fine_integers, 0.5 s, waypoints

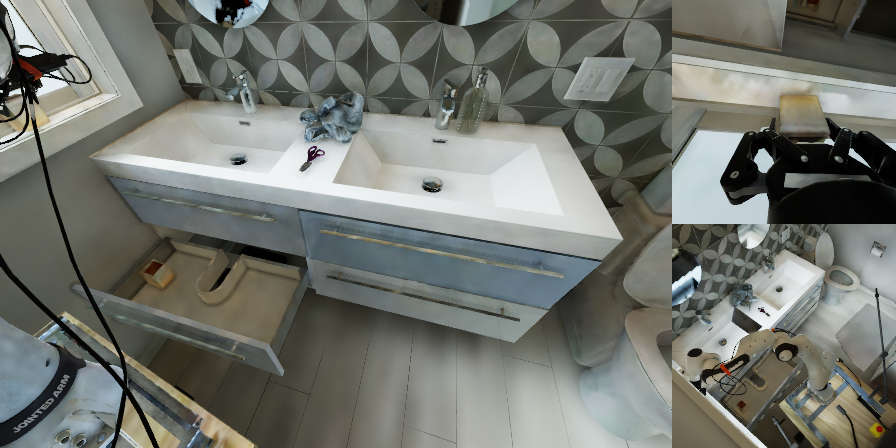R 402 674 177, -15 44 -88, -95 -32 0, 85. Camera 122 -491 451, 61 35 -71, 45 -89 -5
40207,67422,17747,-22771,16387,5652,8470

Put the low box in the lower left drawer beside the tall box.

40164,67388,17910,-22775,16363,5607,2647
